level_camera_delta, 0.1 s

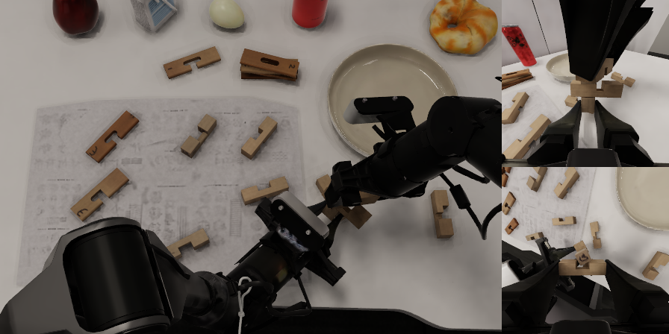R 147 734 255, -35 94 -1, 91 35 23, 69. L 119 803 246, 65 40 65, 71 0 -70, 19. Camera 859, 1 93 37, 100 -1 0

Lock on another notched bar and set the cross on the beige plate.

R500502501498499499489 L500499500500500500487
